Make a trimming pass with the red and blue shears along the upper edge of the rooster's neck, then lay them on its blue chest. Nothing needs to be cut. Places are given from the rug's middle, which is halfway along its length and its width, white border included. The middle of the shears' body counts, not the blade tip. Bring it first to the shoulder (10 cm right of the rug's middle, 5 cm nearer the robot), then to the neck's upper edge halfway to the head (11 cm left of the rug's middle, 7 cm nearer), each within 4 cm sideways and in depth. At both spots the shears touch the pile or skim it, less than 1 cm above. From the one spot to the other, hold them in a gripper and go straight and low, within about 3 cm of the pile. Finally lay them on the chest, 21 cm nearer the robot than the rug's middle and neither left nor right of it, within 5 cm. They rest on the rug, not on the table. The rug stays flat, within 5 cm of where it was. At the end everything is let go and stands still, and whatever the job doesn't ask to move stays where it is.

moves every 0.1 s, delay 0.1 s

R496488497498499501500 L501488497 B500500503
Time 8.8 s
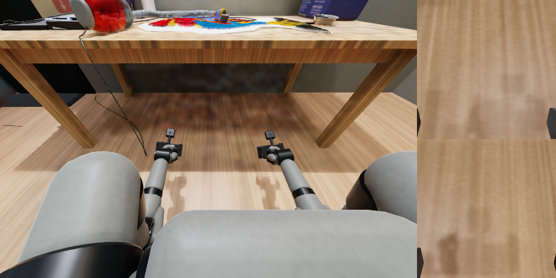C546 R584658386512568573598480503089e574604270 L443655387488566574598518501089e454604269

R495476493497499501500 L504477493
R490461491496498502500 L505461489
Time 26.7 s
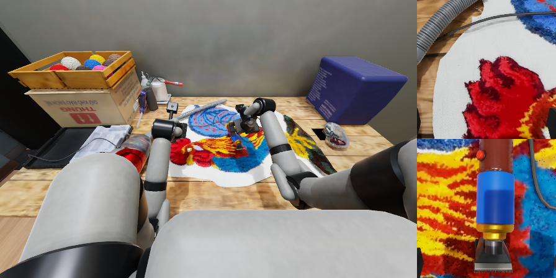C546 R537625384489591541597502523089e561591293 L455612379487565575598518501089e458605269

hold
hold
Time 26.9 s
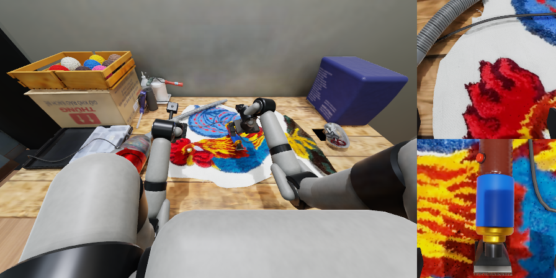C546 R537625384489591541597502523089e561590294 L455612379487565575598518501089e458605269

hold
R501507509498500500488
R502516518497501500488
R503520523497501499494
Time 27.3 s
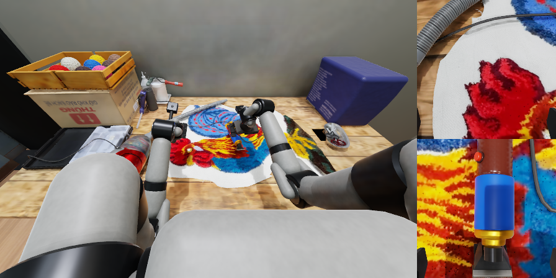C546 R539630387489592538598503521076e562588296 L455612379487565575598518501089e458605269

R500517522498500499500
R499510515e490484513
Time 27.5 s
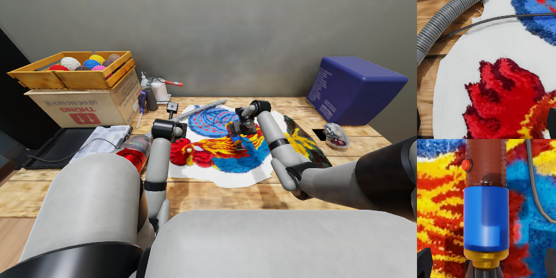C546 R539634390490593536598502521076e562585298 L455612379487565575598518501089e458605269

R497508511e488492507
R492510508
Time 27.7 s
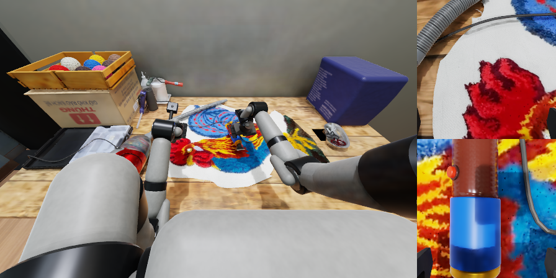C546 R540637393492593536598500521076e560582301 L455612379487565575598518501089e458605269

R495513505
R498509504
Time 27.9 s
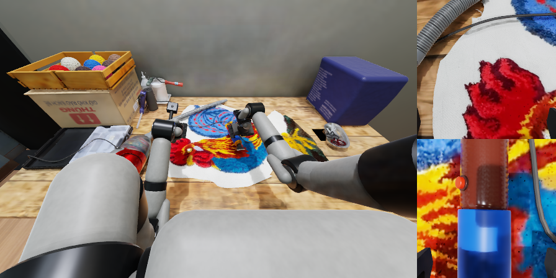C546 R538641393491593535598502521076e559582301 L455612379487565575598518501089e458605269

R499504506
R498501505
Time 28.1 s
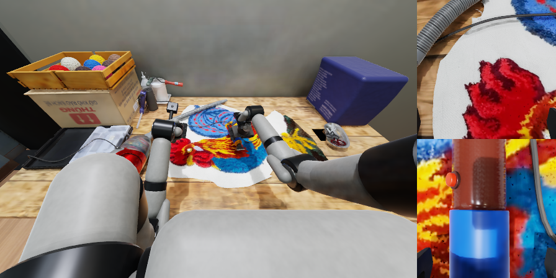C546 R539643393491593535598502520076e559582301 L455612379487565575598518501089e458605269

R497501504
R497501505
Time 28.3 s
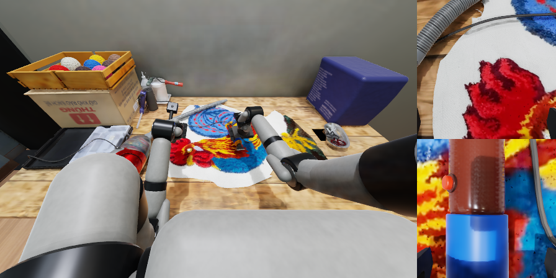C546 R539645394491593535598502520076e558581302 L455612379487565575598518501089e458605269

R497502505
R497501505e492496503
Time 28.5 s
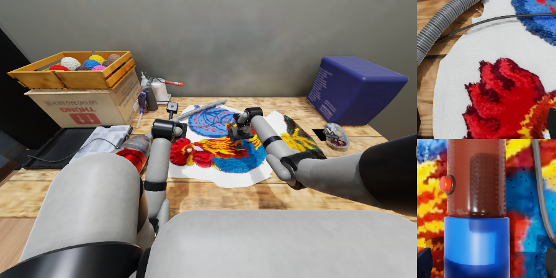C546 R539646394491593535598502520076e558580302 L455612379487565575598518501089e458605269

R497499504e492497502
R496498502500500502460
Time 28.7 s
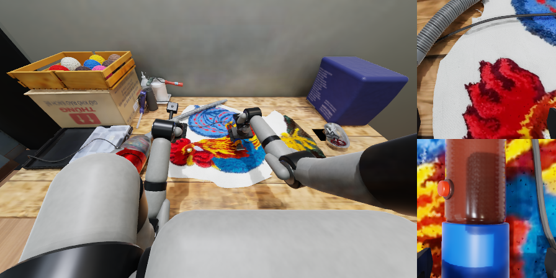C546 R539646396492593536598500521076e557580303 L455612379487565575598518501089e458605269

R497499500499500502460
R498498501500500501460
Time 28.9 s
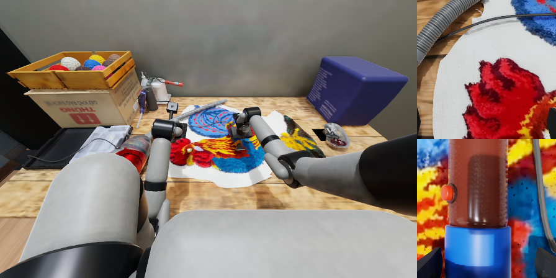C546 R538646395491593535598502521044e556580303 L455612379487565575598518501089e458605269

R500497501500500500460
R500497501500500500460
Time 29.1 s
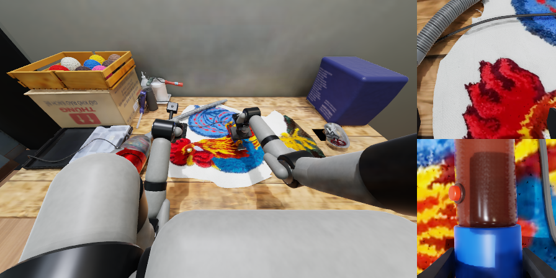C546 R538646395491593535598502521044e556580303 L455612379487565575598518501089e458605269

R500498501500500500460
R500498501
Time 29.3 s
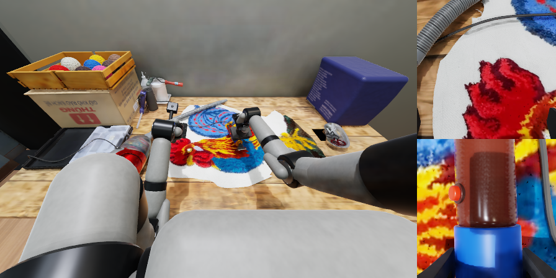C546 R538646395491593535598502521044e556580303 L455612379487565575598518501089e458605269

R500498501
R500498501
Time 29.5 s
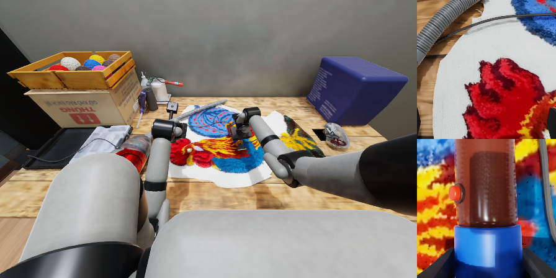C546 R538646395491593535598502521044e556580303 L455612379487565575598518501089e458605269

R501498501
R501498501
R500498501
R500498501
R500498501
R500498501
R500498501
R500498501
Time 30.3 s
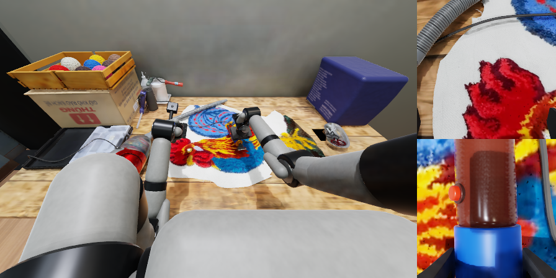C546 R538646395491593535598502521044e556580303 L455612379487565575598518501089e458605269

R501498501
R501498501
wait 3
R504493500
R507487500
R519484501
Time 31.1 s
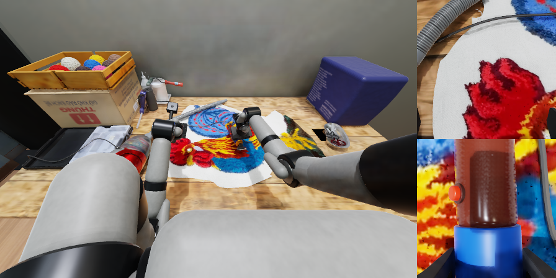C546 R540645395492594534598501521044e557580303 L455612379487565575598518501089e458605269

R527483503
R534488502
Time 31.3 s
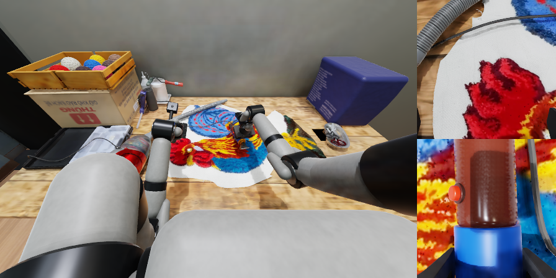C546 R543644395491593534598502521044e560580302 L455612379487565575598518501089e458605269

R537490504
R520492503
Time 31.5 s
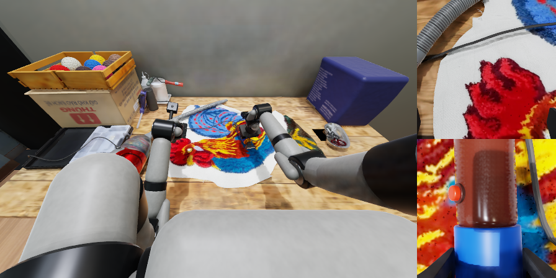C546 R553643395491594534598502520044e565579302 L455612379487565575598518501089e458605269

R519494504
R518495504502500501490
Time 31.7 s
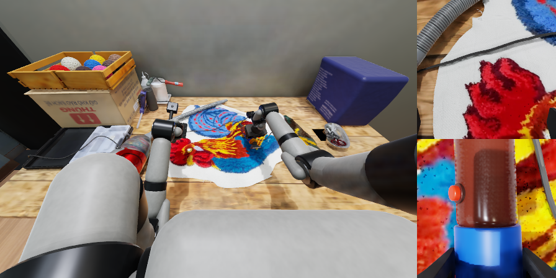C546 R558643395492594534598501520044e568578302 L455612379487565575598518501089e458605269

R517494504
R518498503
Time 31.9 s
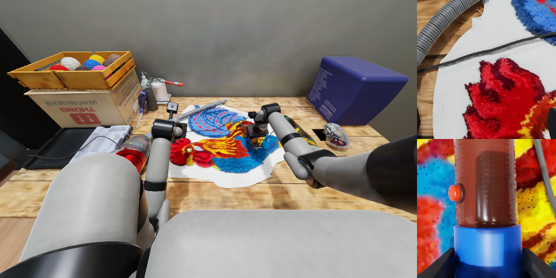C546 R560643395492594534598501520044e569578302 L455612379487565575598518501089e458605269

R512501504
R510502504
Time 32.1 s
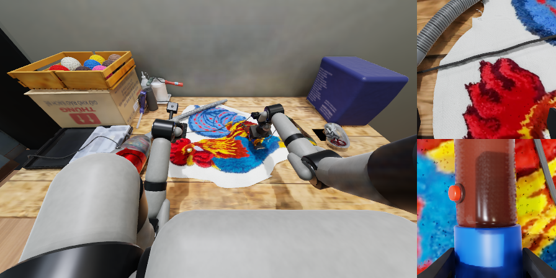C546 R564645395491593535598502520044e571577301 L455612379487565575598518501089e458605269

R508500504
R509498504
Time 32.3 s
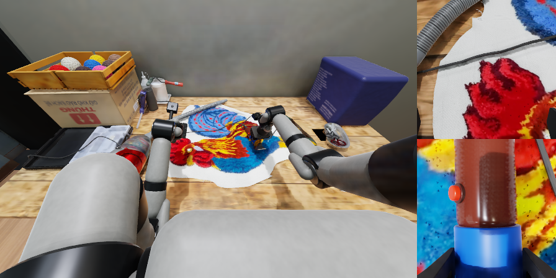C546 R565646396490593535598503520044e572577301 L455612379487565575598518501089e458605269

R509499502
R507499502
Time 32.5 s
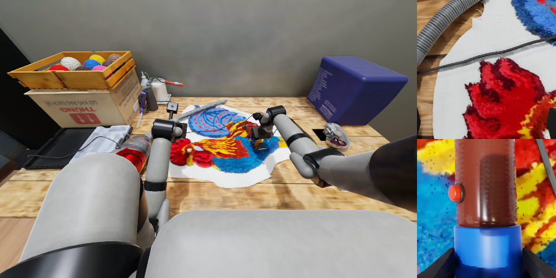C546 R566646396490593535598503520044e572576302 L455612379487565575598518501089e458605269

R507501501
R507502501
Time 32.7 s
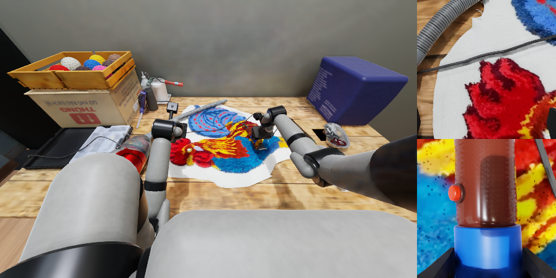C546 R567646396490593536598503520044e572576302 L455612379487565575598518501089e458605269

R506504500
R505502499
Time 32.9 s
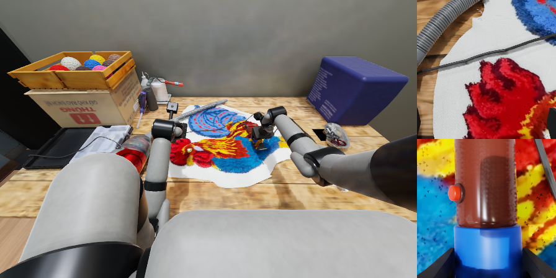C546 R568647397490593536598503521044e572575302 L455612379487565575598518501089e458605269

R503501498
R502502498
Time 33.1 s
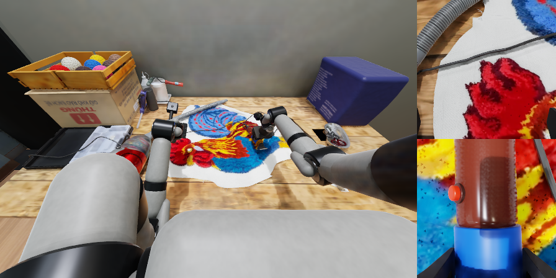C546 R568647397490593536598503521044e572575302 L455612379487565575598518501089e458605269

R503502497
R502501498
R502502497
R502502497
R502502497
R502501498
R502500499
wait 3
R497497499
R492495499
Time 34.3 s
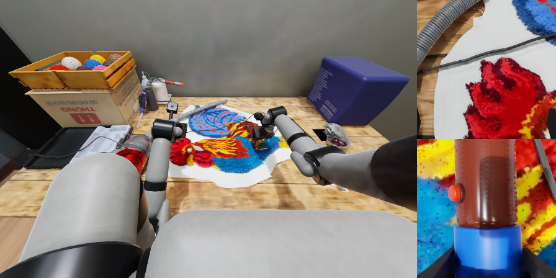C546 R568647397490593536598502521044e572575302 L455612379487565575598518501089e458605269

R481495498
R469496497
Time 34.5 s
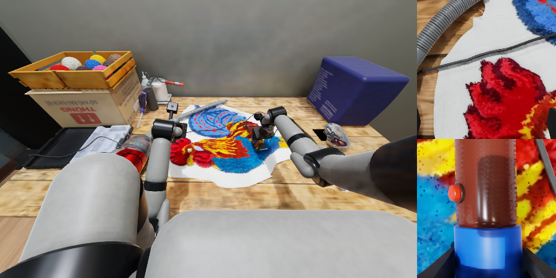C546 R568647396493593536598500519044e572577301 L455612379487565575598518501089e458605269

R458497497
R448496498500498503490
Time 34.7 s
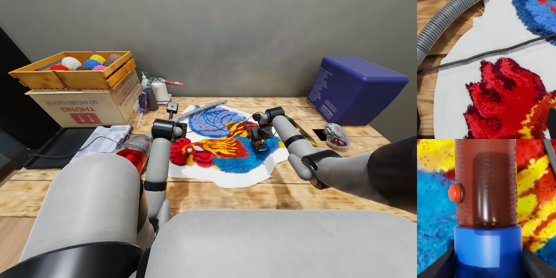C546 R565647395494593535598499519044e570578301 L455612379487565575598518501089e458605269

R457495501500498504490
R458495500500498503490
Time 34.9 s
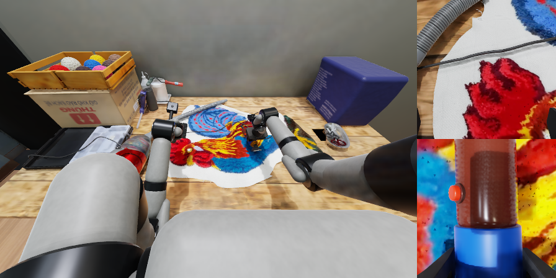C546 R556647394493593535598500519044e566580301 L455612379487565575598518501089e458605269

R457495498
R461495499501498503490
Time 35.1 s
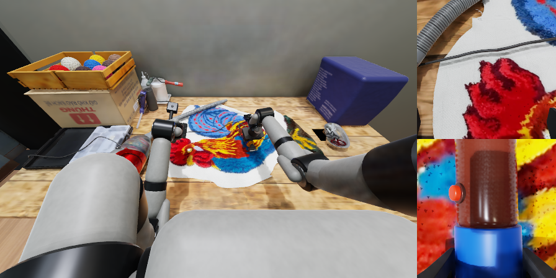C546 R551647394495594535598499519044e563581301 L455612379487565575598518501089e458605269

R457493500501498504490
R457491498
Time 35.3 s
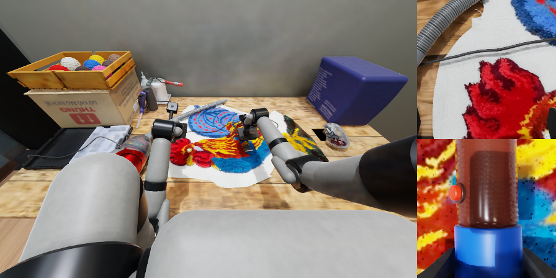C546 R546647393494593535598500519044e560582301 L455612379487565575598518501089e458605269

R459490499
R457490501501498503490
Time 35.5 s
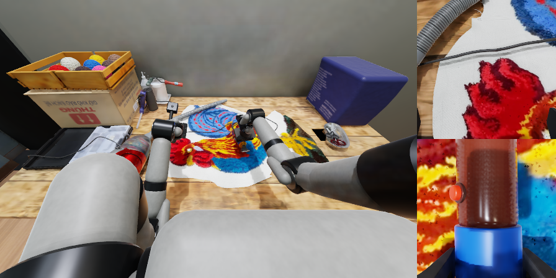C546 R539646392492594534598501519044e557583301 L455612379487565575598518501089e458605269

R457490500
R461491500
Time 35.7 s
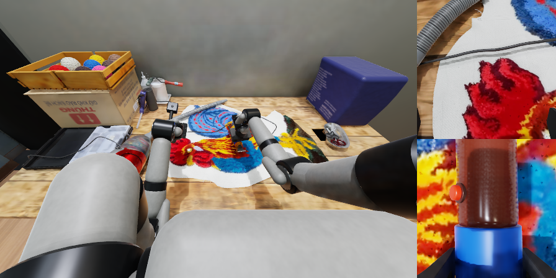C546 R536646392493594534598500519044e554583301 L455612379487565575598518501089e458605269

R460492500501498503490
R463494500e471499498
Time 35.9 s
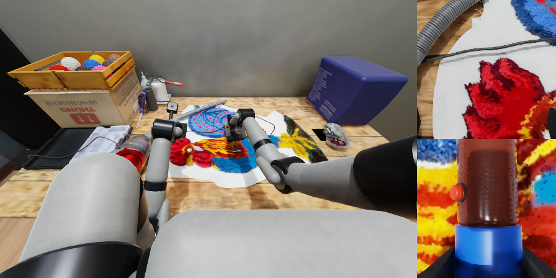C546 R529646391493594534598500519044e549583301 L455612379487565575598518501089e458605269

R463494500e470500498
R461494499501498505490
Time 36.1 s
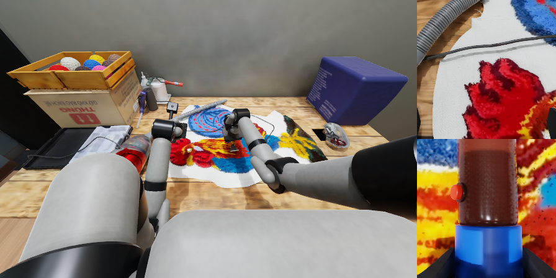C546 R526645392496593535598497518044e545584300 L455612379487565575598518501089e458605269

R469494499500498505490
R478495500500498503490
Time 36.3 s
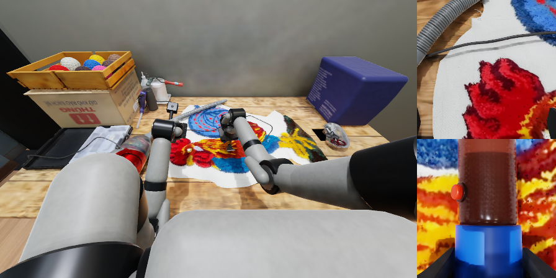C546 R521645391493593535598500519044e543584300 L455612379487565575598518501089e458605269

R487491497
R493487494e494510490
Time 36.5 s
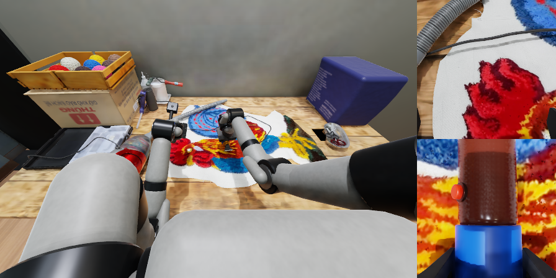C546 R520645391493594535598500519044e542584299 L455612379487565575598518501089e458605269

R502483486503499502490e500522480
R507482480504499503490
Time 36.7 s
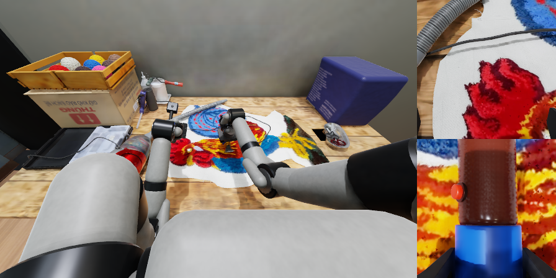C546 R523643387494594535598500518044e542589296 L455612379487565575598518501089e458605269

R502486483503498503490
R508494481502499502490
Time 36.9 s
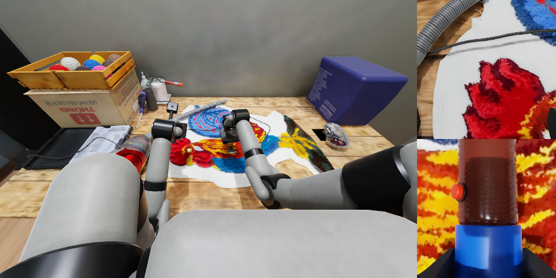C546 R526641383493593536598500518044e545593291 L455612379487565575598518501089e458605269

R510493477503498502490
R506492482503498502490
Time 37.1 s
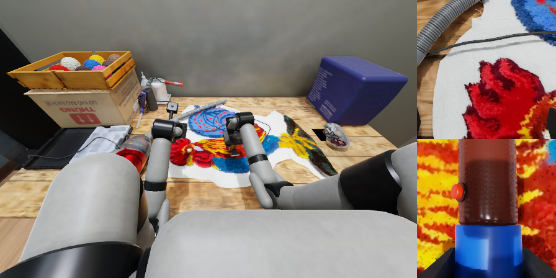C546 R529641379493593537598500518044e547596288 L455612379487565575598518501089e458605269

R507496481503498502490
R507494478504498503490
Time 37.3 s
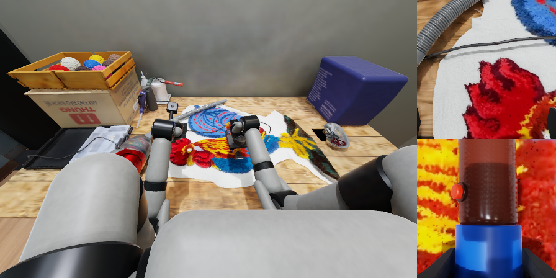C546 R533642375494593537598499518044e550600283 L455612379487565575598518501089e458605269

R505493482503498503490
R507498480502498503490
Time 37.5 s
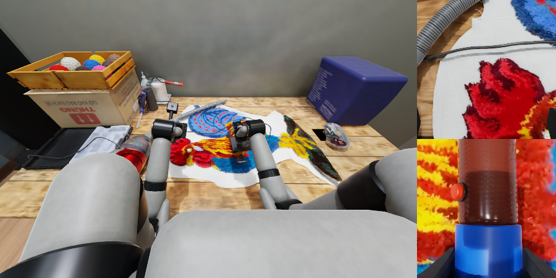C546 R536642369492592539598500519044e554604277 L455612379487565575598518501089e458605269

R510496480503499503490
R512494483503499501490
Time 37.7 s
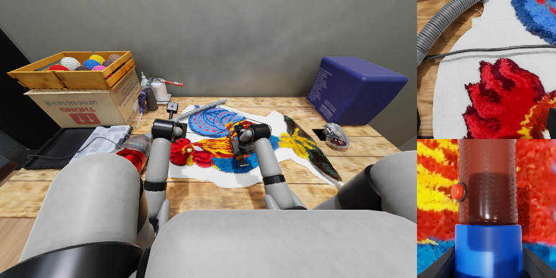C546 R537642366490591540598502520044e557605274 L455612379487565575598518501089e458605269

R510501486
R504502490503499502490
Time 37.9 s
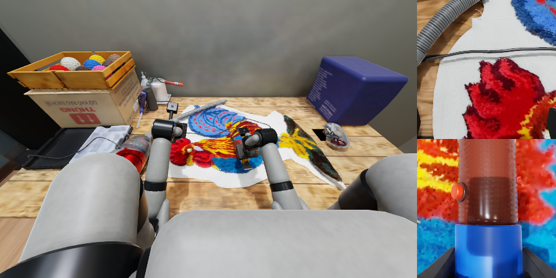C546 R542643361492592539598500520044e561607269 L455612379487565575598518501089e458605269

R501501494504500502490
R500500495503499502490
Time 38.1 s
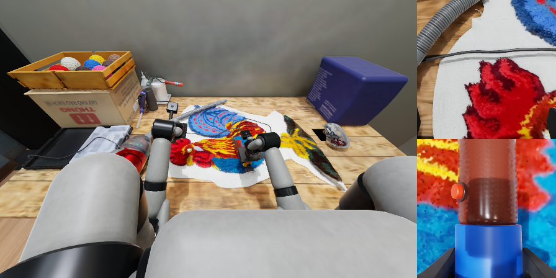C546 R543645359492591541598500520044e563607267 L455612379487565575598518501089e458605269

R497498497502499503490
R497497498502499503490e496502493
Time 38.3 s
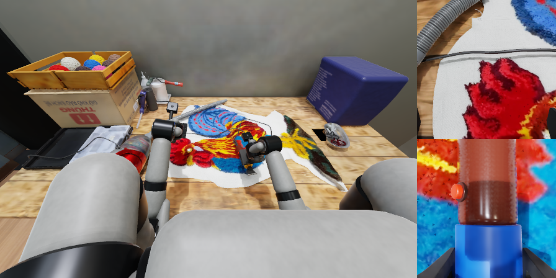C546 R545646357492591542598499520044e564608264 L455612379487565575598518501089e458605269

R496498499502499503490e495502494
R495499499
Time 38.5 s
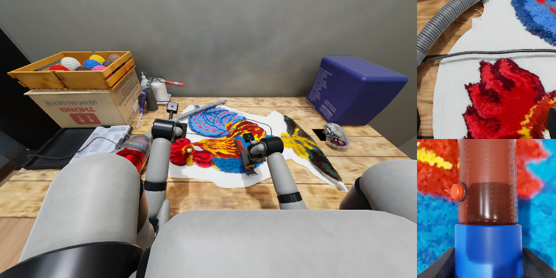C546 R546646357492590542598500519044e564609263 L455612379487565575598518501089e458605269

R494501499
R494502499
